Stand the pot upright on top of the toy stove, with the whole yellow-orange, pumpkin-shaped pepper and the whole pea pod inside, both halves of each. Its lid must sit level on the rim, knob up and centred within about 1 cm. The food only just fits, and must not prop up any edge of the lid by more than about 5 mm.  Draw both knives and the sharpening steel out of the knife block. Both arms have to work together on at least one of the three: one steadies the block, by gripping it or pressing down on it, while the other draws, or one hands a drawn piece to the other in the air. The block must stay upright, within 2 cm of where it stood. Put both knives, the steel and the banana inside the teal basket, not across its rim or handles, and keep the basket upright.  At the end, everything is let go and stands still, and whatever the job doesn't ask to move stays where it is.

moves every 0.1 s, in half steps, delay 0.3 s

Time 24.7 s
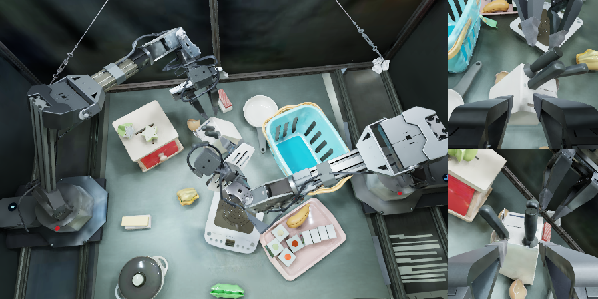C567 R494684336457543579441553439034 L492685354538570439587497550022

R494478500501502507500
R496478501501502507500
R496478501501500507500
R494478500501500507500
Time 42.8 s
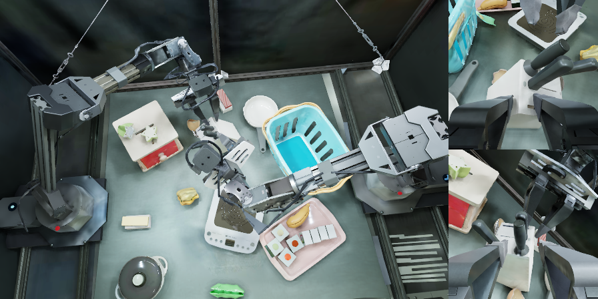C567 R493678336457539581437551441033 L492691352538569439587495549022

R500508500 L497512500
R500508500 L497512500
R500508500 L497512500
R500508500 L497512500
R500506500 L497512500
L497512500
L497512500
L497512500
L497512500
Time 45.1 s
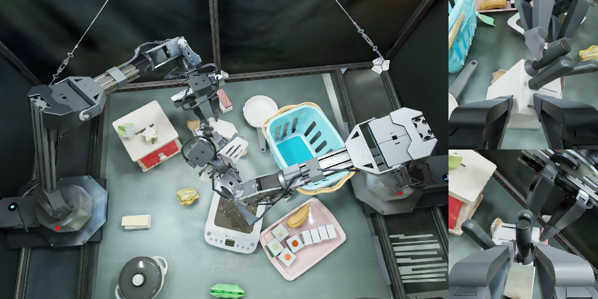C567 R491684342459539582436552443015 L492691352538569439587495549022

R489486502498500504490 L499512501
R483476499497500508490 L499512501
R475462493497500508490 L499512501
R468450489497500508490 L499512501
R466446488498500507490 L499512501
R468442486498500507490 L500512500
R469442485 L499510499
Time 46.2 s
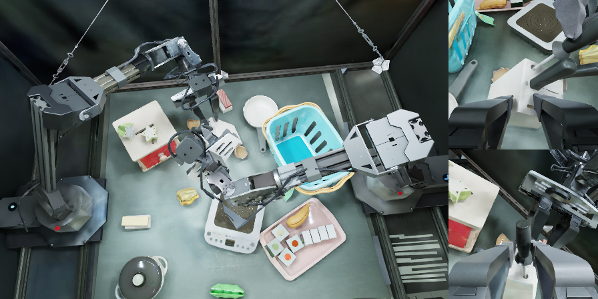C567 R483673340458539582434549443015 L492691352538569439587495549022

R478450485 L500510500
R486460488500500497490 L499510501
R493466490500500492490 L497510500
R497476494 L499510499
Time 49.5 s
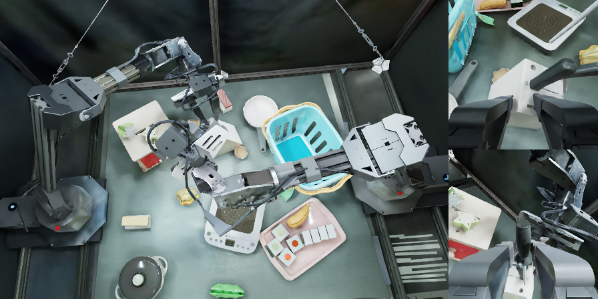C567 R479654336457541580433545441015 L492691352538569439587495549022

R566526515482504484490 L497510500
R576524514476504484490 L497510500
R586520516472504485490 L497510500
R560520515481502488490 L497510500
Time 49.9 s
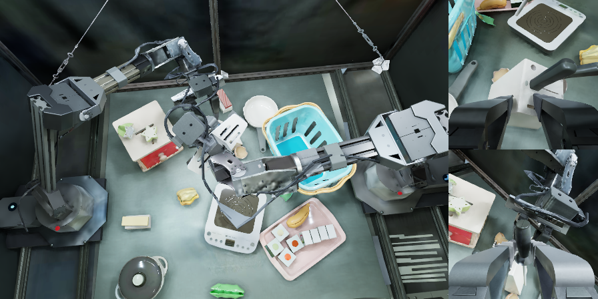C567 R491655337461553575435542437015 L492691352538569439587495549022

R559522513481502488490 L497510500
R570526511479502487490 L497510500
R582524514475504485490 L497510500
R556524510483504488490 L497510500
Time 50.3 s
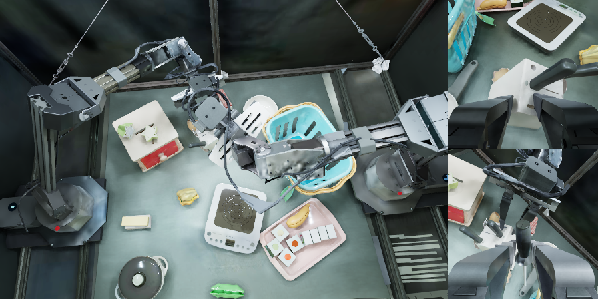C567 R503655339465565567436536432015 L492691352538569439587495549022

R556526510483504488490 L497510500
R568530508479502487490 L497510500
R583528513475504485490 L497510500
R558526512483504488490 L497510500
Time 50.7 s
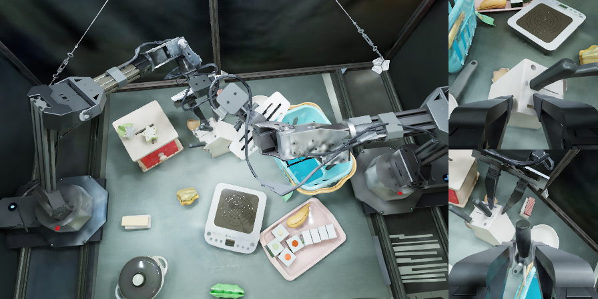C567 R514655340469574560436530429015 L492691352538569439587495549022

R555536509482502487490 L497510500
R563550506475502485490 L497510500
R569550509474504486490 L497510500
R563564509472504485490 L497510500
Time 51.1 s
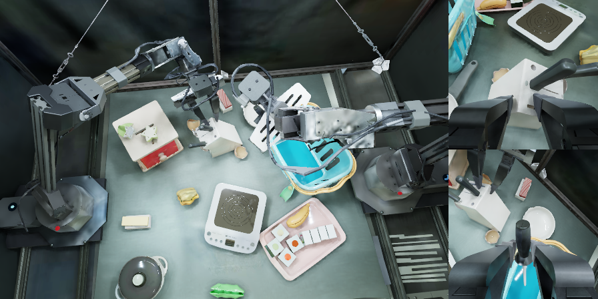C567 R526656342472582551436524427015 L492691352538569439587495549022

R556578505471502483490 L497510500
R548580504472504485490 L497510500
R538588503474504484490 L497510500
R531596501474504484490 L497510500
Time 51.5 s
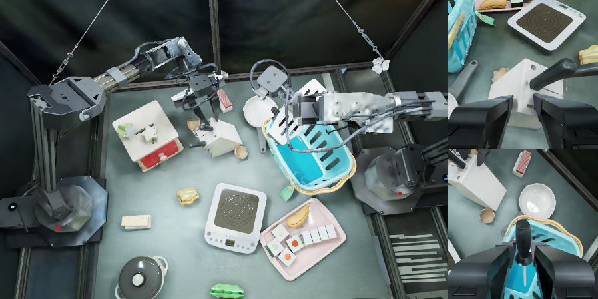C567 R537663344477590537436515425015 L492691352538569439587495549022

R530604500474502484490 L497510500
R521584499479502487490 L497510500
R518586499478502485490 L497510500
R521596496474502484490 L497510500
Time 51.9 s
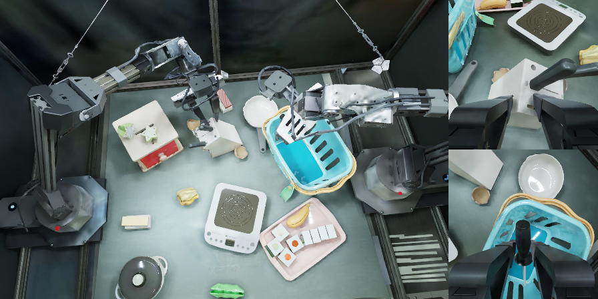C567 R543675344482595524435507424015 L492691352538569439587495549022

R527610499472504482490 L497510500
R521584499479504487490 L497510500
R516584496478504485490 L497510500
R510596493474502484490 L497510500
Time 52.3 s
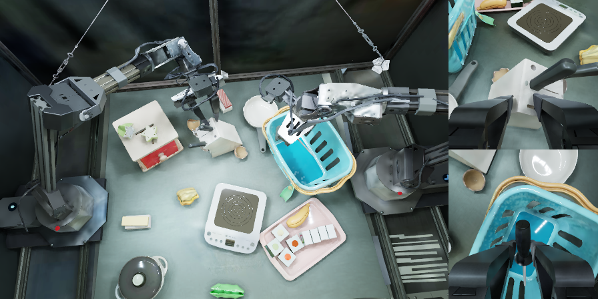C567 R546684345486598514435502424015 L492691352538569439587495549022

R511598495474504484490 L497510500
R521594494479504481490 L497510500
R533592488482504478490 L497510500
R527588485485502481490 L497510500
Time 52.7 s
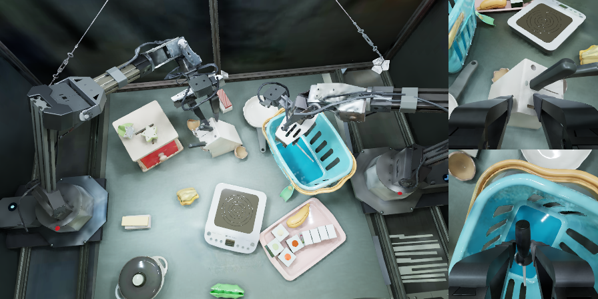C567 R547697345491600502433495426015 L492691352538569439587495549022

R519580488486502488490 L497510500
R503558494492502497490 L497510500
R494542500496502501490 L497510500
R499530499 L497510500
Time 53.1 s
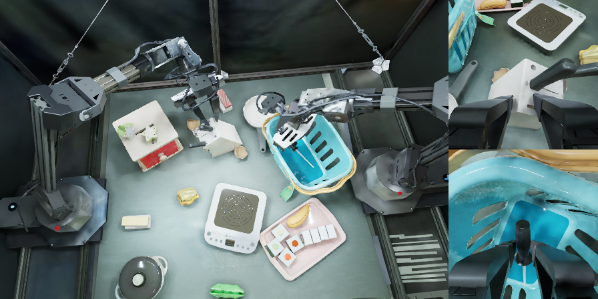C567 R549708344497600496432495426015 L492691352538569439587495549022

R507528496496500496490 L497512500
R513528493495500494515 L497510500
R514528492493500493515 L497510500
R514526492495502491512 L497510500
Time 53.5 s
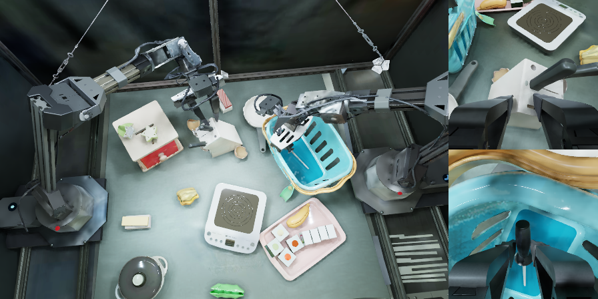C567 R547710345492600497433492427015 L492691352538569439587495549022

R516526493495502491500 L497510500
R516526493495502491500 L497510500
R514526492495502491500 L497510500
R514526492495502491500 L497510500
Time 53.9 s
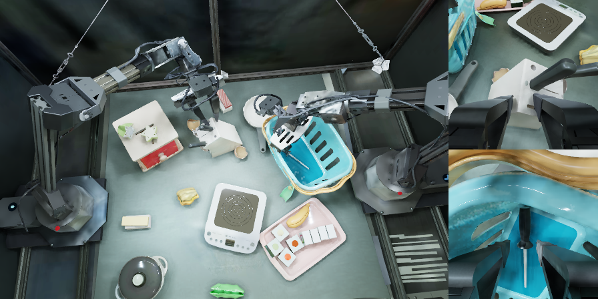C567 R547710345492600497433492426029 L492691352538569439587495549022

R514526492495502491500 L497510500
R514526492495502491500 L497510500
R499496499497502500500 L497510500
R479460506501502510500 L497510500
R490426504512498510500 L497510500
R510406496522494506500 L497510500
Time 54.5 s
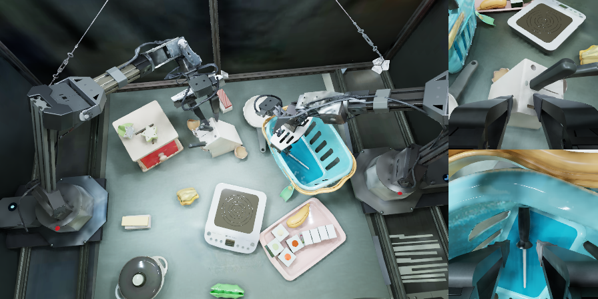C567 R548711345493600496433493426029 L492691352538569439587495549022

R510396493532492508500 L497510500
R500394494536490513500 L497510500
R483404499539488515500 L497510500
R472414502540488517500 L497510500
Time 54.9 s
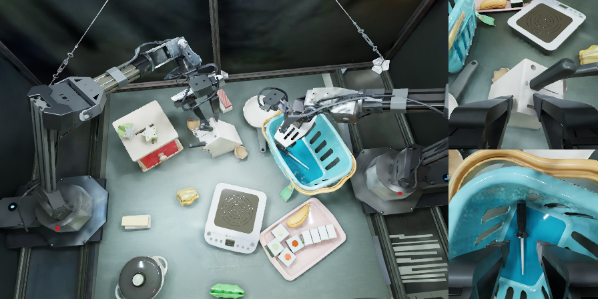C567 R549697345490599507434498425029 L492691352538569439587495549022

R444446495539490515505 L497510500
R422474493536490513505 L497510500
R430492492528492509500 L497510500
R425496493528492509500 L497510500
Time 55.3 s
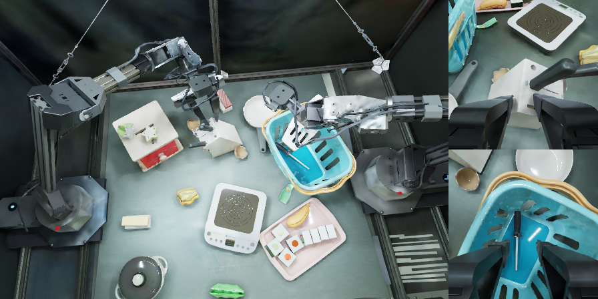C567 R546684344481595527437509423030 L492691352538569439587495549022

R417494493529492511500 L497510500
R425494490525490509500 L497510500
R424494489527490511500 L497510500
R417492490531492512500 L497510500
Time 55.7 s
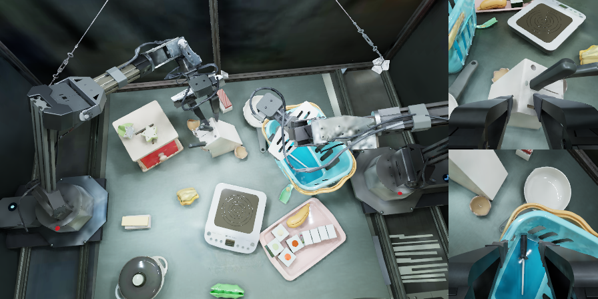C567 R533682343474586545439521423033 L492691352538569439587495549022

R424494489527492511500 L497510500
R423492488528492509500 L497510500
R418490492531492512500 L497510500
R428492491527492511500 L497510500
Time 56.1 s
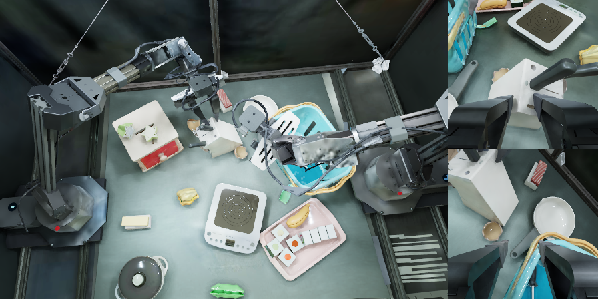C567 R521682341466576556442530425033 L492691352538569439587495549022

R425492488528492509500 L497510500
R417488487531492512500 L497510500
R428490488528494512500 L497512500
R435490492527494511500 L497510500
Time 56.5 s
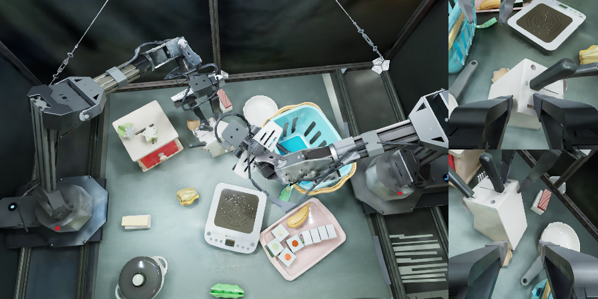C567 R509682340460564566443538428033 L492691352538569439587495549022

R441492498525494509500 L497510500
R445492500524494511500 L497510500
R456492497517496509500 L497510500
R469494505514496506500 L497510500
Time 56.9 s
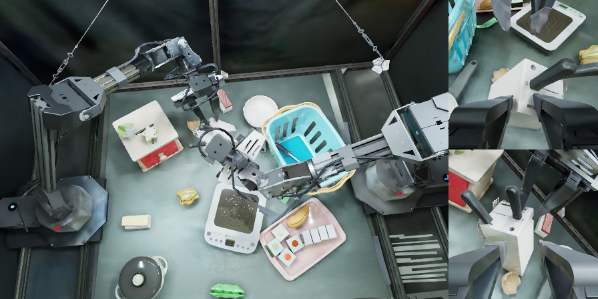C567 R498681338454551573443546432033 L492691352538569439587495549022

R476496509512498507500 L497510500
R480498513511498506500 L497510500
R483498514510500505500 L497512500
R487498515507500504500 L497510500
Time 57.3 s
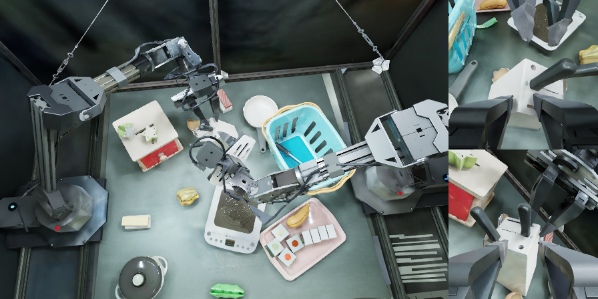C567 R493682339451543576443550435033 L492691352538569439587495549022

R491492514505500506500 L497510500
R494486508503500506500 L497510500
R497486506 L497510500
R497484503 L497510500
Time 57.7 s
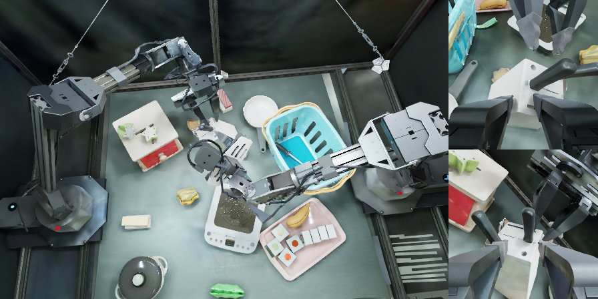C567 R491683340449539577443552436033 L492691352538569439587495549022

R497484503 L497510500
R497484503 L497510500
R497484503 L497510500
R497484503 L497510500
R497486503 L497510500
R497486503 L497510500
R500490503 L497510500
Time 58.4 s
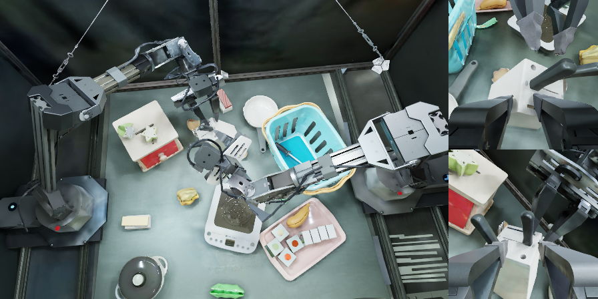C567 R491682340449538577443552436033 L492691352538569439587495549022

R500492503 L497510500
R500492503 L497510500
R500492503 L497510500
R500492503 L497510500
R500492503 L497512500
R500494503 L497512500
R500496503 L497510500
L497510500
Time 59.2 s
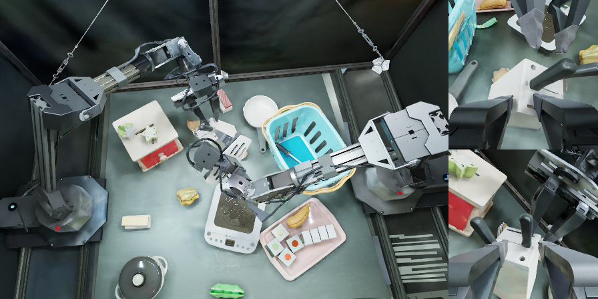C567 R491681340449538577443552436033 L492691352538569439587495549022

L497510500
L497510500
R489500502499502501500 L497510500
R477500505500504503500 L497510500
R475510515499508501500 L497510500
R477524522497510497500 L497510500
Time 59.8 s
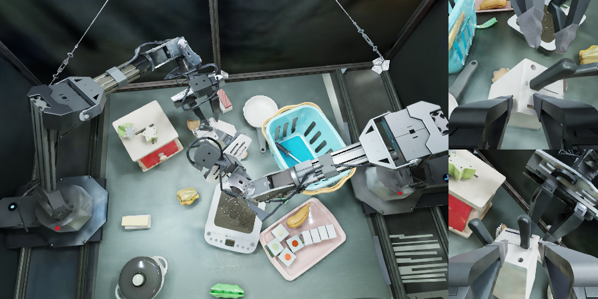C567 R490680341448537577442551437033 L492691352538569439587495549022

R481528526496512496500 L497510500
R483528529496514496500 L497510500
R494528522496512496500 L497510500
R505528517497510494500 L497510500
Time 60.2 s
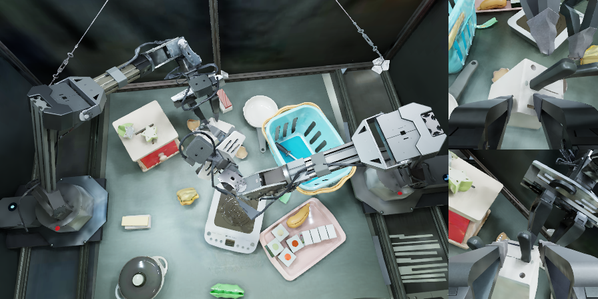C567 R486679344452537579438549439033 L492691352538569439587495549022

R507524507499504493500 L497510500
R503520503 L497510500
R500520500499500496466 L497510500
R499520499499500496466 L497510500
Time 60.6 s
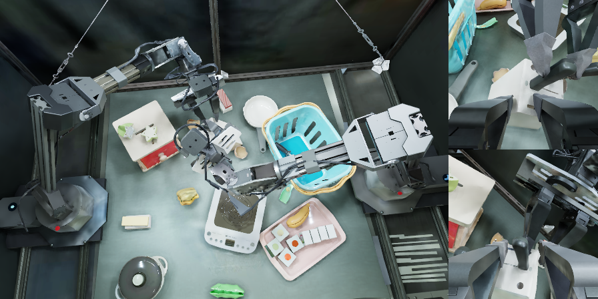C567 R486681348457539582435549442033 L492691352538569439587495549022

R499518499500500497480 L497512500
R500518500500500497485 L497510500
R500518500500500497485 L497510500
R500518500500500497485 L497510500
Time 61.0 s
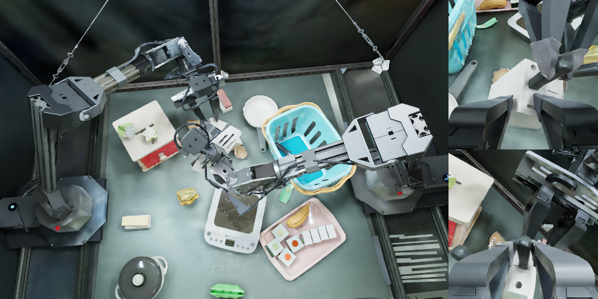C567 R486681348457539581435550442015 L492691352538569439587495549022

R493508496500500500490 L497510500
R486498494499500501490 L497510500
R478480488498500504490 L497510500
R471470481497498506490 L497512500
R468460478498498504490 L497512500
R467458476498498504490 L497512500
R470458476 L497512500
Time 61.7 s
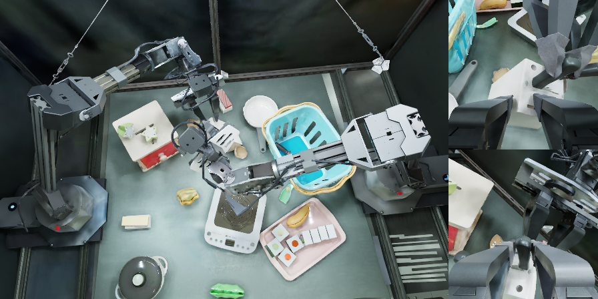C567 R484678347457539582434548443015 L492691352538569439587495549022

R471462472 L497512500
R471462472 L497512500
R471464469 L497512500
R474466472 L497512500
